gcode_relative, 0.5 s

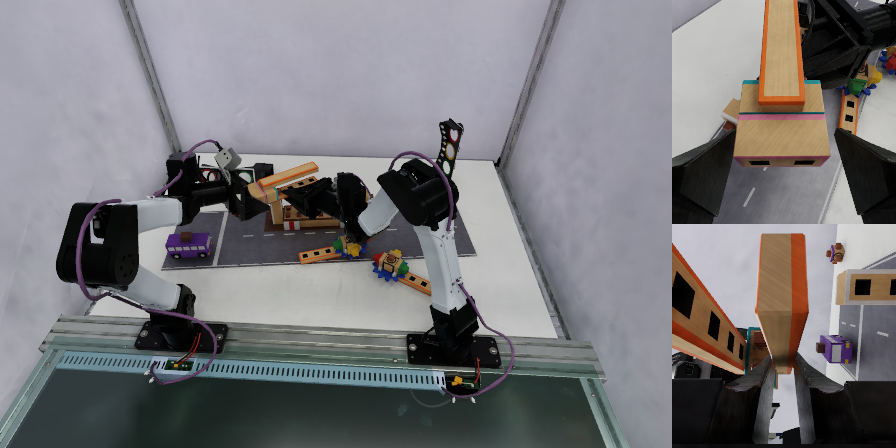R 350 97 155, 57 82 0, 0 1 -100, 15. L 311 169 175, 55 -81 -18, -82 -56 2, 87. Camera -459 -83 819, 72 5 -69, 6 -100 -1

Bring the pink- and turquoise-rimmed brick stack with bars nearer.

T1 G91 G1 X0.6 Y-0.2 Z-0.1 A0.0 B0.0 C0.0 S0.0
T2 G91 G1 X7.0 Y-9.3 Z-3.7 A0.1 B0.0 C-0.1 S87.1
